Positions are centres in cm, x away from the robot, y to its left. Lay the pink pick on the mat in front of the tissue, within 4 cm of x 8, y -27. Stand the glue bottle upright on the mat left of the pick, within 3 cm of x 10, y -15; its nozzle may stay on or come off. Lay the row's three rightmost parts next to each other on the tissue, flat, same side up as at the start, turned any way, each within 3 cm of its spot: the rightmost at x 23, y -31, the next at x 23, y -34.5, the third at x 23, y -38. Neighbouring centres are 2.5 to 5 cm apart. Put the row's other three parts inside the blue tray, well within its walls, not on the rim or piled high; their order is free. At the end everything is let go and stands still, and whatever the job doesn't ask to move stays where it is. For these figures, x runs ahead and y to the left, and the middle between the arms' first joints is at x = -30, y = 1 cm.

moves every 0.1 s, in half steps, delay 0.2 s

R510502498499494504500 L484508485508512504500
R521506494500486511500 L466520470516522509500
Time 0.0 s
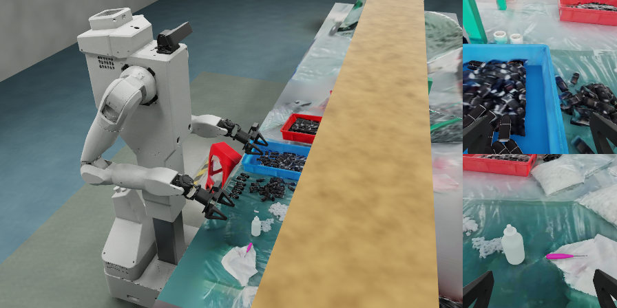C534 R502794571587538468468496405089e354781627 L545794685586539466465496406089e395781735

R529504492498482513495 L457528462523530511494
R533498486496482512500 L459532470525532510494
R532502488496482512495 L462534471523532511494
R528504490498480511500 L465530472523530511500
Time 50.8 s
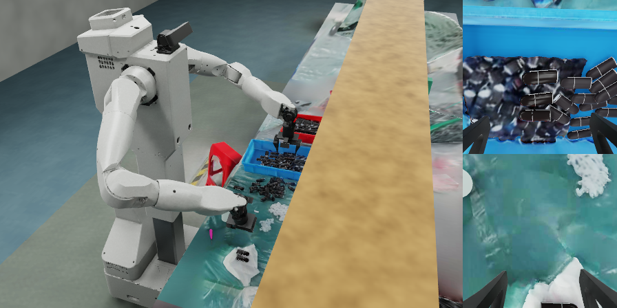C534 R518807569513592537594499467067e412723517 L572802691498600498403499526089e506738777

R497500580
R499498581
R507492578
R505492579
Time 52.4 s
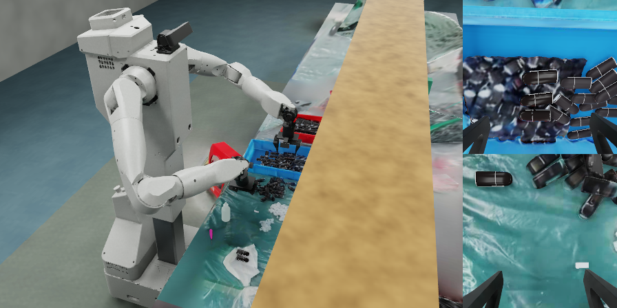C534 R518808625514592536594499467072e431742533 L572802691498600498403499526089e506738777

R486514579
R490508550
R490508544
R492510541
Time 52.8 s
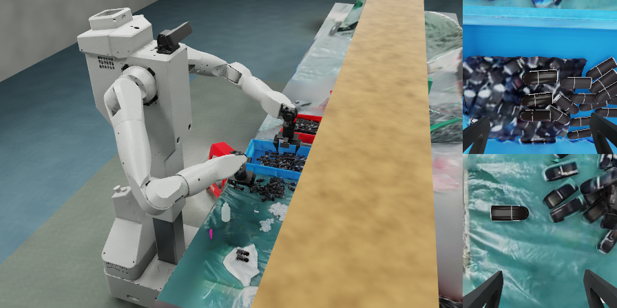C534 R517811637513592537595499468072e434748538 L572802691498600498403499526089e506738777

R493514541
R492508531e519502510
R495506527e519496506
R497506520
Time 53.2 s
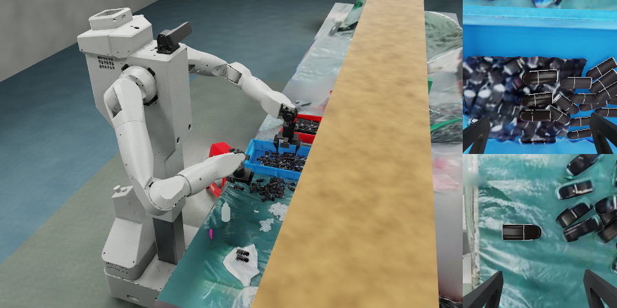C534 R514813644513592538595500468072e436751541 L572802691498600498403499526089e506738777

R509500514
R503502514
R501502515
R499502515
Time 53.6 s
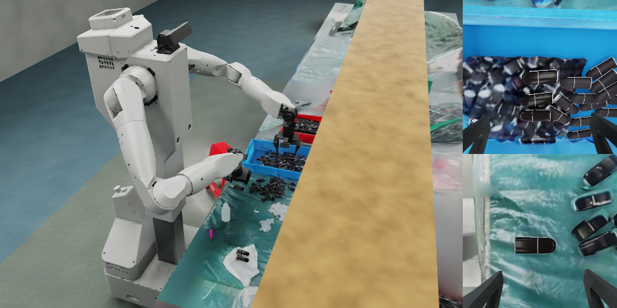C534 R513815647513592538595500468072e438751542 L572802691498600498403499526089e506738777

R503502514
R504502511
R505500507
R503498503
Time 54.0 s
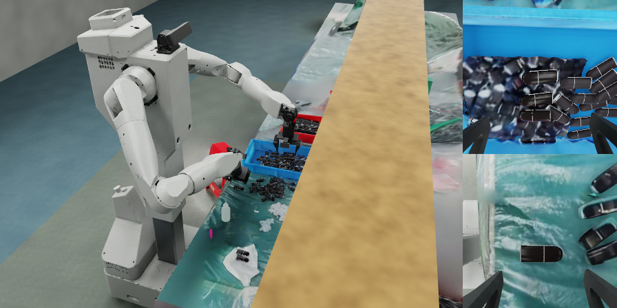C534 R512816650513592538595500468072e440751543 L572802691498600498403499526089e506738777

R504498499
hold
R504498499
R504498499
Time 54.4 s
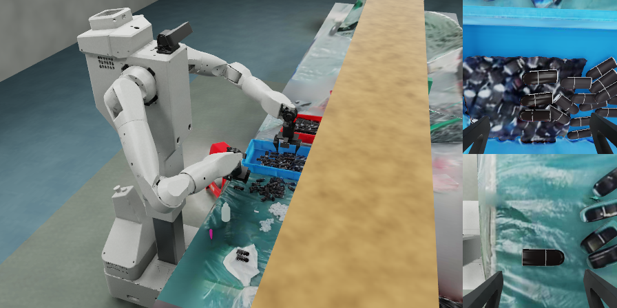C534 R512816650513592538595500468072e441751543 L572802691498600498403499526089e506738777

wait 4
R501516502
R499532503
R498544505500502500500
R496542508
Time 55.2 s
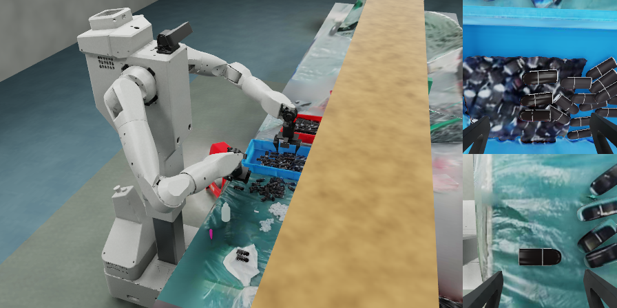C534 R514819650514592537594499467072e441751544 L572802691498600498403499526089e506738777

R495542515e509508512
R498538518e515504512
R501522515
R510504509
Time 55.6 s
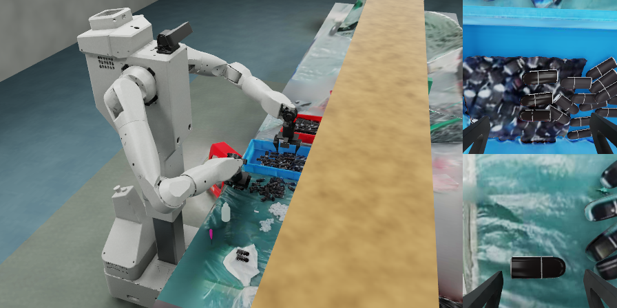C534 R511828652512592537594501467072e441753546 L572802691498600498403499526089e506738777

R504502505502500499460
R501502504502500499460
R501502502500500500460
R500500500499500498460
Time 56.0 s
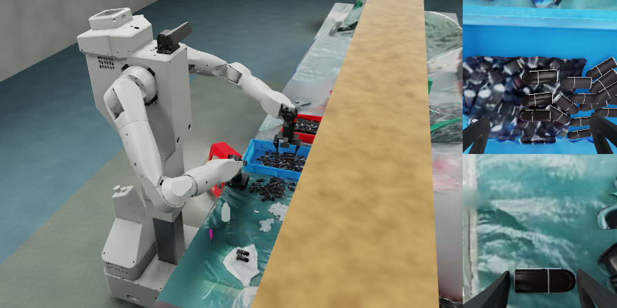C534 R512828653513592538594501466051e442753547 L572802691498600498403499526089e506738777

R500500500499500498460
R498500501500500500460
R500474500
R500450500
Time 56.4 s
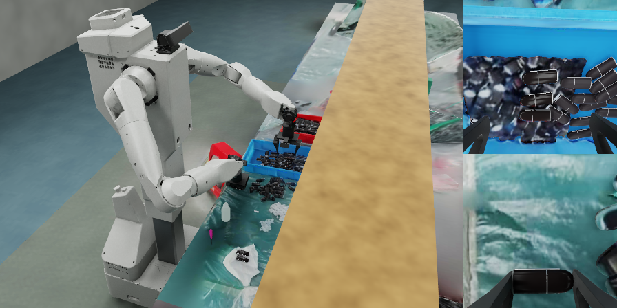C534 R513828653513592538594501466051e442753547 L572802691498600498403499526089e506738777

R499460503
R504478501e510486492
Re506490494
R497502497
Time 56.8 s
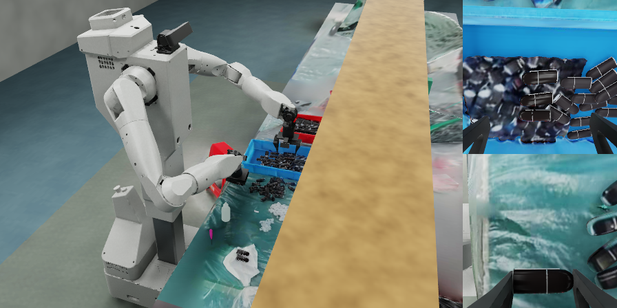C534 R513821654514591538594500467051e443752546 L572802691498600498403499526089e506738777

hold
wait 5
R509488478
R519476457
R529472434
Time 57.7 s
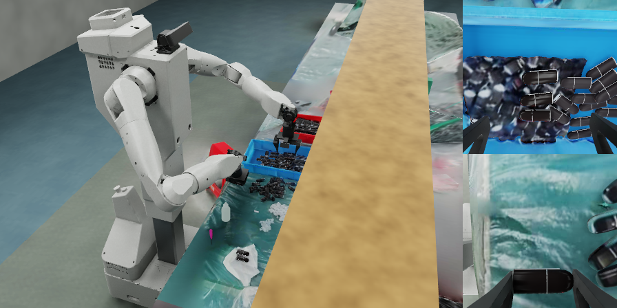C534 R513821652513592538594501467051e443749544 L572802691498600498403499526089e506738777

R534472428
R529478428
R525484427
R522488424
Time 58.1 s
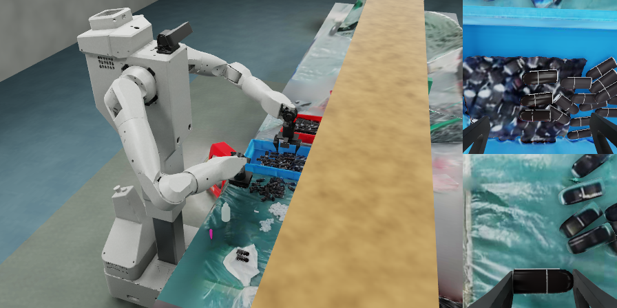C534 R518816640513591538594501467051e442742537 L572802691498600498403499526089e506738777

R520494420
R516496420
R514496421
R512498421
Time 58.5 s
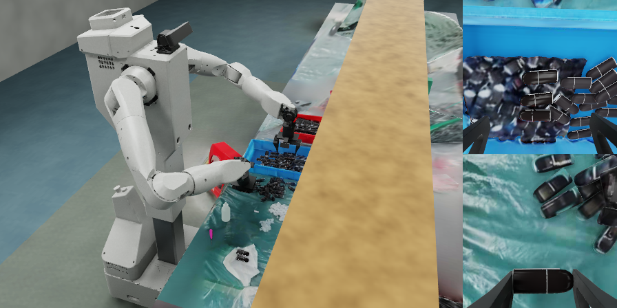C534 R521815627513591539594501467051e439737532 L572802691498600498403499526089e506738777

R511498419
R508498421
R506498421e463488479
R503498420e462492482
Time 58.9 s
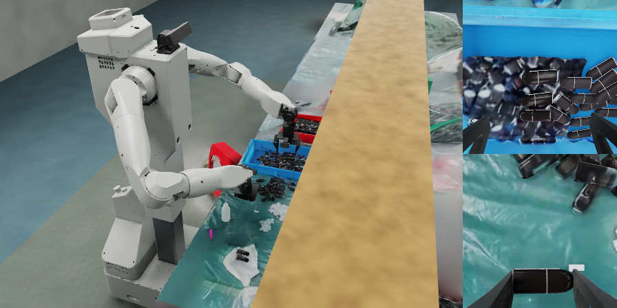C534 R523814611513591538594500467051e434731527 L572802691498600498403499526089e506738777

R503500420
R491508422
R491506422
R495500421
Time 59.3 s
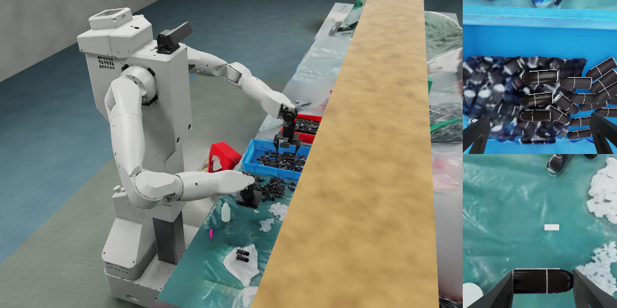C534 R524813598514591538594500467051e428728523 L572802691498600498403499526089e506738777

R495500421
R494498419e464492488
R492498420e464494489
R491498422
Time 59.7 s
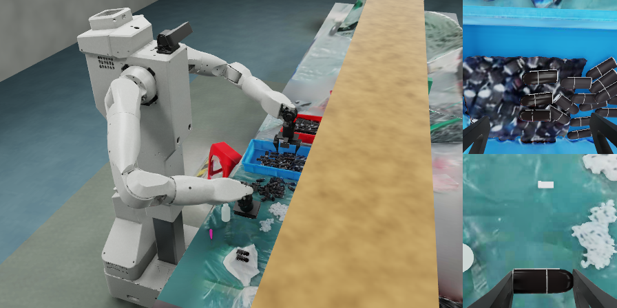C534 R524812582514591538594499467051e422725520 L572802691498600498403499526089e506738777

R477510425
R479508425
R483502423
R483502423
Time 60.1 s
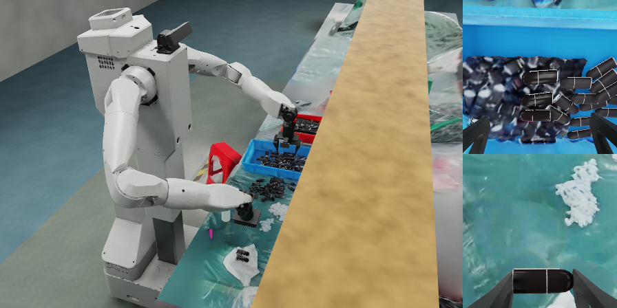C534 R521813569514591538594499467051e417722518 L572802691498600498403499526089e506738777

R481502424
R479504425
R479506425e471498496
R477510423e473502497
